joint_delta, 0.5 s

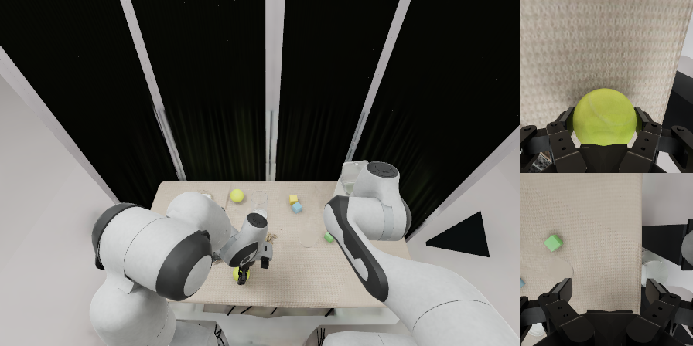R joints 0 -41 0 -155 1 112 45, 321 -244 295, -3 0 -100, -100 0 3, 85. L joints -5 5 -21 -158 15 148 4, 294 116 34, -17 20 -97, -99 -3 16, 64. Camera -89 10 1057, 67 4 -74, 6 -100 -1

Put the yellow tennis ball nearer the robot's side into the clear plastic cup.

L501427478514418432560476
